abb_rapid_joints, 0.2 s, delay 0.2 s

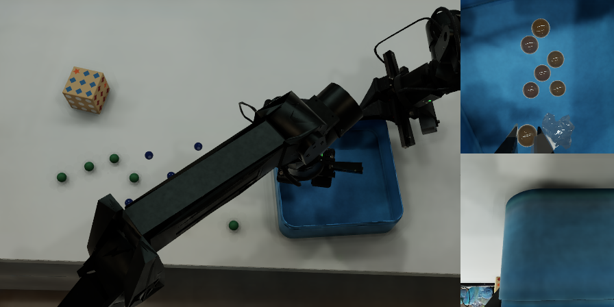R joints -1 137 118 -73 -41 84, 458 -193 56, -5 66 -75, -100 -7 1, 3. L joints -49 144 136 -68 -1 -39, 352 -104 48, 14 -18 -97, -19 -97 15, 13. Camera 26 0 872, 40 3 -91, 2 -100 -2
T_ROB_R: MoveAbsJ [-0.5,137.5,118.2,-73.5,-41.5,83.5], vmax, fine, tool0;
T_ROB_R: g_MoveTo 2.7;
T_ROB_L: MoveAbsJ [-49.3,144.1,135.6,-67.7,-0.6,-39.0], vmax, fine, tool0;
T_ROB_L: g_MoveTo 13.2;

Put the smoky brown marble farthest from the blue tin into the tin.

T_ROB_R: g_MoveTo 0.2;
T_ROB_L: MoveAbsJ [-50.2,148.6,140.4,-67.3,-1.4,-40.2], vmax, fine, tool0;
T_ROB_L: g_MoveTo 0.0;
